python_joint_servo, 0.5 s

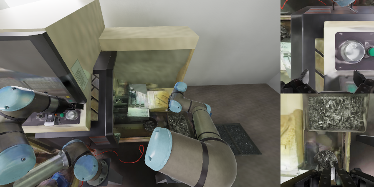R joints 66 -103 129 -122 -86 -114, 408 -293 483, 10 3 -99, -99 -1 -10, 8. L joints 49 -148 113 -79 -72 -36, 258 340 762, 49 -2 -87, 2 100 -1, 87. Camera -108 -28 1266, 68 -2 -74, -4 -100 -1
right.servo_j([1.150, -1.789, 2.257, -2.130, -1.499, -1.986])
right.gripper.move(0.008)
left.servo_j([0.850, -2.585, 1.971, -1.383, -1.264, -0.626])
left.gripper.move(0.087)

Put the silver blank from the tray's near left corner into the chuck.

right.servo_j([1.562, -1.261, 1.706, -2.219, -1.592, -1.582])
right.gripper.move(0.000)
left.gripper.move(0.088)
